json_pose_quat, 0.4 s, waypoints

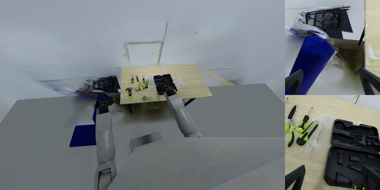R 600 -286 198, 78 -8 -62, 3 -99 16, 89. L 592 301 186, 77 11 -63, 1 -99 -16, 89. Base. Head -15 62. Camera 172 41 911, 45 -12 -88, -26 -97 0
{"right": {"position": [0.600, -0.286, 0.198], "rotation": [0.064, 0.898, 0.046, 0.433], "gripper": 0.089}, "left": {"position": [0.592, 0.301, 0.186], "rotation": [0.076, -0.903, 0.028, -0.423], "gripper": 0.089}, "base": [0.000, 0.000, 0.000], "head": [-0.264, 1.078]}

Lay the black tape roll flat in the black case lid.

{"right": {"rotation": [0.064, 0.898, 0.046, 0.432]}, "left": {"rotation": [0.076, -0.903, 0.028, -0.422]}, "base": [0.019, 0.005, 0.015]}
